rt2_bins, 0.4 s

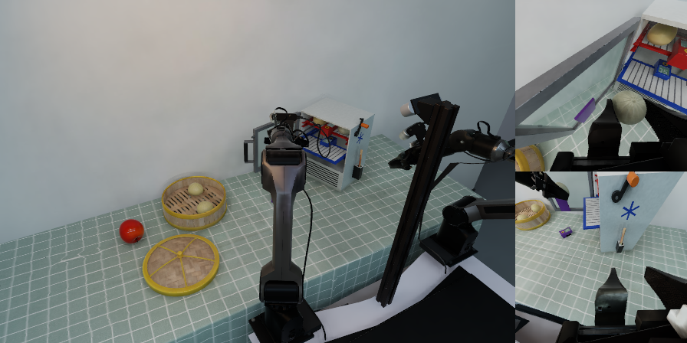R 224 -254 202, 72 19 -66, 26 -96 0, 52. L 469 2 195, 60 -51 -62, -63 -77 3, 52. Camera -441 580 841, 73 -37 -58, -45 -89 0

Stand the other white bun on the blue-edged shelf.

0 128 128 128 128 128 128 119 137 96 137 126 121 111 123
